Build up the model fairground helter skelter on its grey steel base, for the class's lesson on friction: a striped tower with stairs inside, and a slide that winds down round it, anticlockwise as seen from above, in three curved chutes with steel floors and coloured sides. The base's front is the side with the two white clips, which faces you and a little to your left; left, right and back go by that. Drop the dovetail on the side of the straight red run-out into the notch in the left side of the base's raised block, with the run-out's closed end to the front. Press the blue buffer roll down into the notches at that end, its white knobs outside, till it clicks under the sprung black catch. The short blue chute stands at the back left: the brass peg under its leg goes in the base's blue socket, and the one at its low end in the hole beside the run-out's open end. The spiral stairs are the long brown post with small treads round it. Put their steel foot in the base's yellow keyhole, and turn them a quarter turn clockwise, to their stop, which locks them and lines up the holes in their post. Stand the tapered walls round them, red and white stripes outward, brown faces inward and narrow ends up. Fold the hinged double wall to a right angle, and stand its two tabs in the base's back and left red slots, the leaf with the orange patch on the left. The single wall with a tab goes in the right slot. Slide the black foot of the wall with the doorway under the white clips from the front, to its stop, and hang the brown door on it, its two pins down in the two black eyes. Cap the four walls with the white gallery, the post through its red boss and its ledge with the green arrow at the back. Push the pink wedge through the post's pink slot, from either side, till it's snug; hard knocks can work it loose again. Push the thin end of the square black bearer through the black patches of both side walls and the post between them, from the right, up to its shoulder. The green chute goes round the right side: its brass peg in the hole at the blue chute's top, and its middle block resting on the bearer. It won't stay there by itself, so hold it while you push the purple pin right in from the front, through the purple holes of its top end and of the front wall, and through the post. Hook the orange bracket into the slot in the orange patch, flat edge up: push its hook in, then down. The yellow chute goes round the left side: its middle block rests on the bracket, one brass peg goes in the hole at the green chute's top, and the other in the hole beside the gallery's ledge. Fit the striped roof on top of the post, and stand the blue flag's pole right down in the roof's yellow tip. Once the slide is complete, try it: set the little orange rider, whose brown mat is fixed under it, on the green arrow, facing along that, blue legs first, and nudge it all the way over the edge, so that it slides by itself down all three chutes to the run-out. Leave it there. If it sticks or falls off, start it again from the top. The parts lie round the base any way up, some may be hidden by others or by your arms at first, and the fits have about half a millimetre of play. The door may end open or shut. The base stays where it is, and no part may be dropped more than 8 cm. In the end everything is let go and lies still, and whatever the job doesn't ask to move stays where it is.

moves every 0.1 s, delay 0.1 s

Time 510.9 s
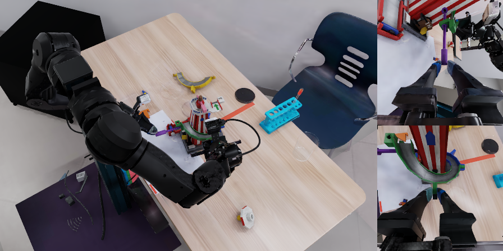C555 R516750407477572566595501532009e502685333 L475746412585534460515411456014e385701420

L503499502
L503500502
L503500502
L503499502
L500500500500500500490
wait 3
L499499501
L499498501
L498499501
L499498502
L500498502
L500498502e500501496
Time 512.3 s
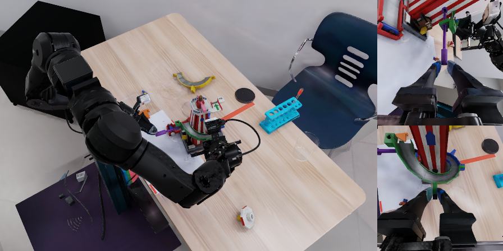C555 R516750407477572566595501532009e502685333 L475745412585534460515411456014e385701420

L500498502
L501499502
L501499502
L501499502
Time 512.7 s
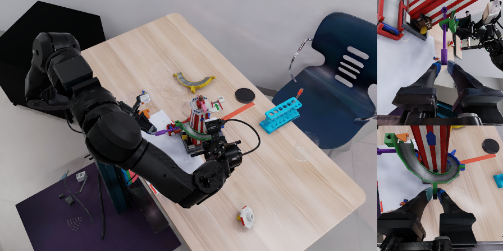C555 R516750407477571566595501532009e502685333 L474745412585534460515411456014e385701420

hold
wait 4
L502499501498500500490
L504499502496501501490
L506499503
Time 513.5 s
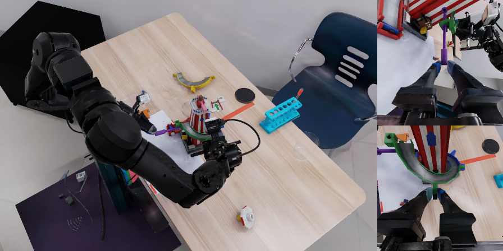C555 R516750407477571566595501532009e502685333 L474745412585533459515410458014e385701419

L508499503
L507499502e507505494
R498500499 L506499502e507505492
R497500499 L500500500
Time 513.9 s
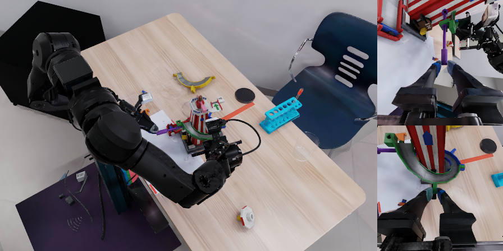C555 R517750407478572566595500531009e502685333 L475745413584534457515410459014e387702419

R497500500 L500500500500500500490
R497500500
R497500500
R498500500
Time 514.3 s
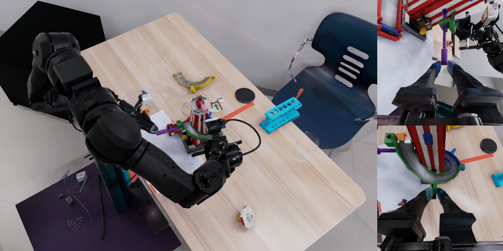C555 R517750407478572566595500531009e502685333 L475745413584533457515410459014e387702418

R498500500 L500501500
R498500500 L498501499
R498500500 L498501499
R498500500 L497501499
R498500500 L496501499
L496501498e499500491
L496501498e500500490
L497501498
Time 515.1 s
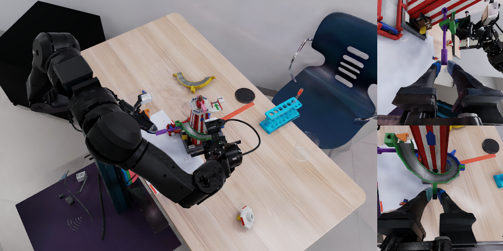C555 R515750407476571566595502532009e502685334 L475745413584534457515410459014e387702417

R503500500 L496501498
R504500500 L496501498
R504500500 L496501498
R503500500 L497501498
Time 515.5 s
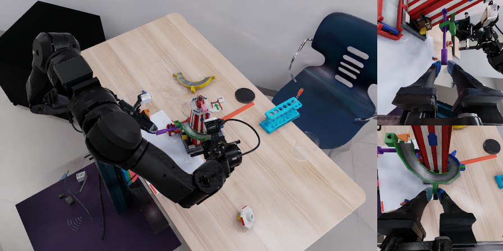C555 R515750407476571566594502533009e502685334 L475745413584533458515410459014e387703416

R503500500 L497501498
R503500500 L497501499
R503500500 L498501499
R503500500
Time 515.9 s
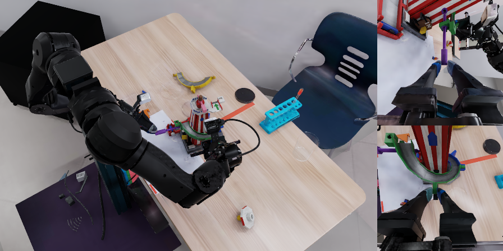C555 R515750407476571566594502533009e502685334 L474745413584533458515410459014e387702415

R502500500
R502500501
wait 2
R503499500 L501500500
R504498500500500498492 L503501502
R503498500 L503501502
R502499501500499498492 L503501501
R502499500
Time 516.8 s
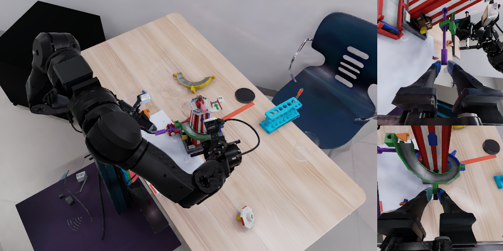C555 R515750407476572566594501533009e502685334 L474745413584533458515410459014e387702416

R502499500
hold
hold
hold
hold
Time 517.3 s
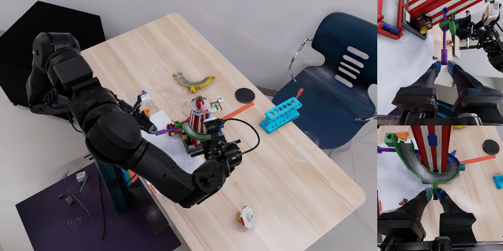C555 R516750407477572566594500533009e502685334 L474745413584534457515410459014e387703416

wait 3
L499500501
L498500501
R499500500 L500500502
L501500503
L502500503
L502500503
R498500499 L502500503e504502494
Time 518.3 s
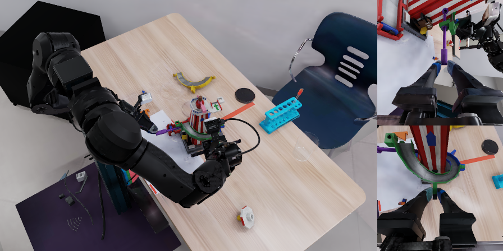C555 R516750407478572566594499533009e502685334 L475745413584534457515410459014e388703416

R498500500 L502500503e504502493
L503499503
R498499501 L503499503
R498499501 L504499504
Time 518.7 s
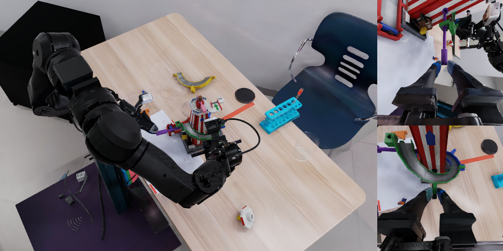C555 R516750407478572565594499533009e502684333 L475745413583534456515410459014e389704414

R498500501 L504499504
R500500500500500500492 L500500500500500500490
R500500500 L500500500
hold
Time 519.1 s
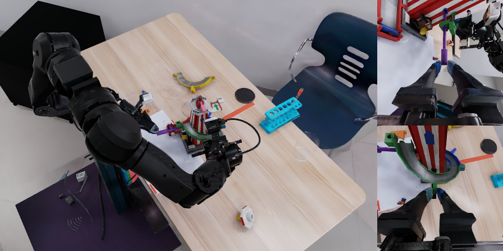C555 R517750407479573565595499533009e502684333 L476745413583534456515410459014e389704415

hold
R499500501 L499500500
R497500501 L498501499
R497500500 L498501499500499499490
R497500500 L498501499
R496501500500500502492 L499500499500498498490
R496501500 L498500499
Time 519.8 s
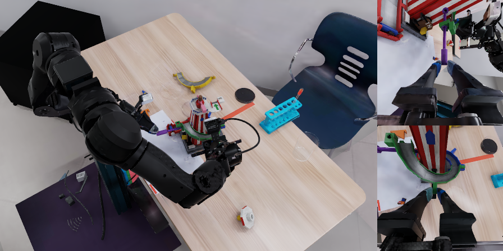C555 R516750407479573565594498533009e502684333 L475746413584533457514410458014e389704414

R495501499
R496502499 L498500500500498499490
R497501500500500501492 L498500499
R498501499 L497501498500499498490
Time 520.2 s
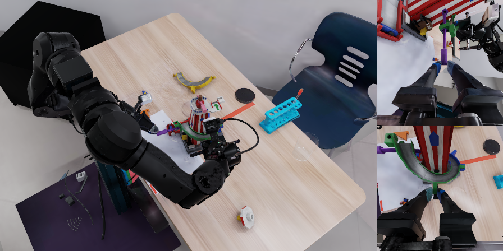C555 R515750407477572565594500533009e502685333 L476746413585532458514410459014e389703413

R498502499 L497501498
R498502500 L497501499
R498502500 L497500499
R499502499 L497500499
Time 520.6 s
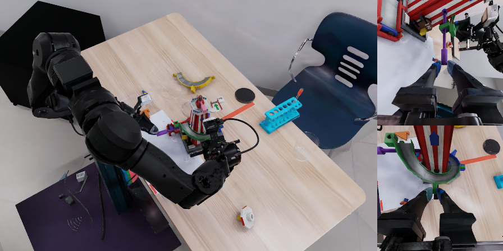C555 R515750407477572565594500533009e502685333 L475746413586531459513410459014e388703413

R499502499 L498500499
R499502499 L498501499
L498501499
L498500499
L500500500
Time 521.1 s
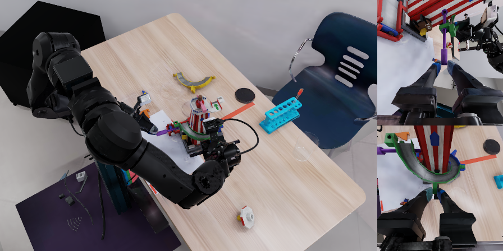C555 R515750407477572565594500533009e502685333 L475746413586531459513410459014e388703413

L502499500501501500490
L503499501
L503500501
L503500501
L503500501
L504500501
L505499501
L505499501
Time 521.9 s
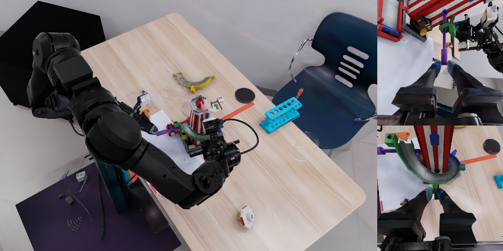C555 R515750407477572565594500533009e502685333 L475746413586531459513410459014e388703413

L506499502
L506499502
L506499502
L506499502
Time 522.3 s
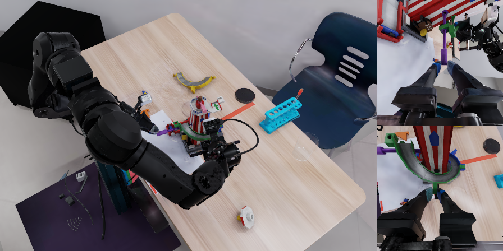C555 R515750406477572565594500533009e502685333 L476746413586531459513410458014e389704413

L506499502
L506499501
L507499501
L507499501
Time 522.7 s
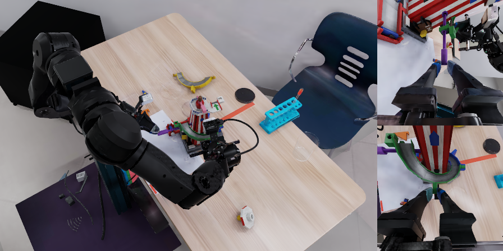C555 R515750406477572565594500533009e502685333 L476746413585531459513410458014e389704413

L507499501
L507499501
L507499501
L507499501
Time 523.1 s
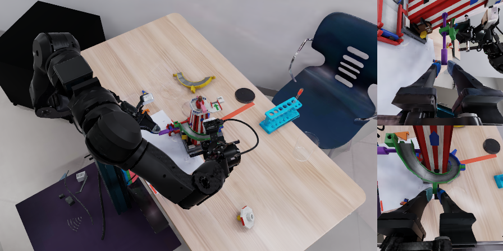C555 R515750406477572565594500533009e502685333 L477746414585531459513410458014e390704414

L507499501
L507499501
L507499501
L508499501
